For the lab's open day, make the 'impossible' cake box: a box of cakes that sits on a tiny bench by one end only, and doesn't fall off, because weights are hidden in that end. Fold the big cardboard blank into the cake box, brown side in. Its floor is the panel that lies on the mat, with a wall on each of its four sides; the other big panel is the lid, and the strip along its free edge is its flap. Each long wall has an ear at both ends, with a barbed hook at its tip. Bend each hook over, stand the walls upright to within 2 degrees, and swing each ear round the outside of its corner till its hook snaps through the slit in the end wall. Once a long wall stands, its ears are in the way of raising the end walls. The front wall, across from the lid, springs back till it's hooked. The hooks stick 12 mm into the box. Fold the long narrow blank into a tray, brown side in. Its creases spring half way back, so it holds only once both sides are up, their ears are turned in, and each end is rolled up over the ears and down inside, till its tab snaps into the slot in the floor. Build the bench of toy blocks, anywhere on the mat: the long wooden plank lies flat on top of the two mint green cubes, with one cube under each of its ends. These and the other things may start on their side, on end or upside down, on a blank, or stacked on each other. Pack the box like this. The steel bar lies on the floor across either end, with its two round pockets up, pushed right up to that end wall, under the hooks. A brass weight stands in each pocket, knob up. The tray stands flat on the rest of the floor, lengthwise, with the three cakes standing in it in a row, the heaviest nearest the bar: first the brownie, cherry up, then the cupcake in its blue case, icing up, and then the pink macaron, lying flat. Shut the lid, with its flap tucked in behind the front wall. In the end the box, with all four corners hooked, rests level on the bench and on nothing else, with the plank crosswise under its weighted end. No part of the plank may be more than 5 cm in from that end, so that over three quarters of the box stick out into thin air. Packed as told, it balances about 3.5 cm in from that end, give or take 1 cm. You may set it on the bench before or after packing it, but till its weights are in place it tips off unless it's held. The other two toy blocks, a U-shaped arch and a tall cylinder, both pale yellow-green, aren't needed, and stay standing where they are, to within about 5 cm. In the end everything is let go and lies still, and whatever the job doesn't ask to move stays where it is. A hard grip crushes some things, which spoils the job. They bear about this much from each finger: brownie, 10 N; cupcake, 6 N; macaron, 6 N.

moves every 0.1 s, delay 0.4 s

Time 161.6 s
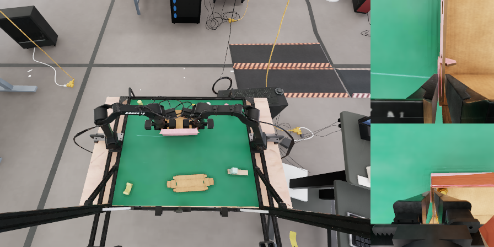C565 R516743356500600500400500498010 L458744355499600501600501503010

R501474507 L501469504499504499500
R502472513 L502468508497508497500
R502486531500500500515 L507481521493521492500
R502501544500499500515 L511497530490532488500
R503507540500499500514 L513505535489537487500
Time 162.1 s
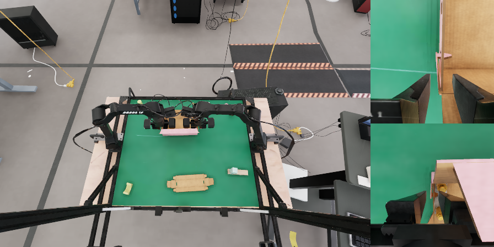C565 R516739356500600500400500499021 L458738355500600500600500503022

R502504529501500500506 L514505535489536487500
R500502513 L514506535492535484500
R500501504 L513508534494534481500
L514510534499531477500
L514512534502529473500
